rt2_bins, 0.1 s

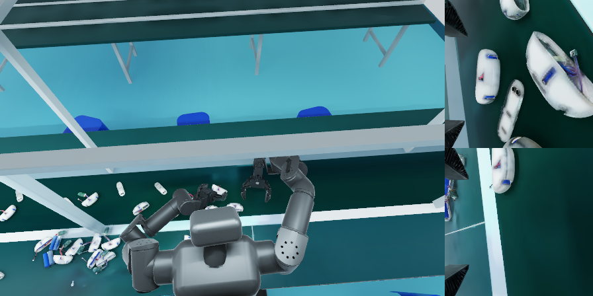R 340 -213 91, -58 11 -81, -19 -98 0, 108. L 450 -8 60, 57 -34 -75, 49 87 -2, 108. Camera -124 -33 1388, 54 -2 -84, -6 -100 -2

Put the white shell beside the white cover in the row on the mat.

0 128 128 128 128 128 128 0 128 127 128 128 126 128 0
